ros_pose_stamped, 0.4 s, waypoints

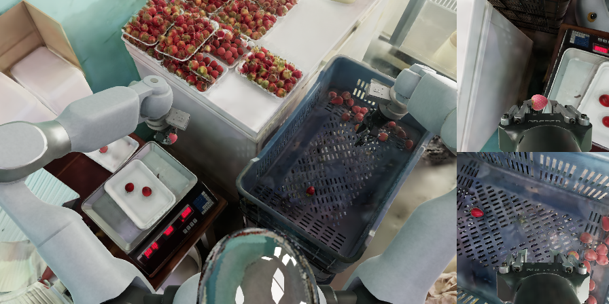R 526 -366 232, 4 20 -98, 96 -28 -2, 43. L 528 218 240, 16 -2 -99, -90 40 -16, 31. Camera -30 22 1277, 44 2 -90, 0 -100 -2
right_pose: {position: {x: 0.5255, y: -0.3656, z: 0.2316}, orientation: {x: -0.795, y: -0.598, z: -0.077, w: 0.070}}
right_gripper: {position: 0.0432}
left_pose: {position: {x: 0.5278, y: 0.2182, z: 0.2405}, orientation: {x: -0.547, y: 0.833, z: -0.052, w: 0.063}}
left_gripper: {position: 0.0310}

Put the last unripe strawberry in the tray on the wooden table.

right_pose: {position: {x: 0.5255, y: -0.3657, z: 0.2317}, orientation: {x: -0.795, y: -0.597, z: -0.078, w: 0.069}}
right_gripper: {position: 0.0442}
left_pose: {position: {x: 0.5816, y: 0.3563, z: 0.1942}, orientation: {x: -0.596, y: 0.795, z: -0.060, w: 0.092}}
left_gripper: {position: 0.0295}
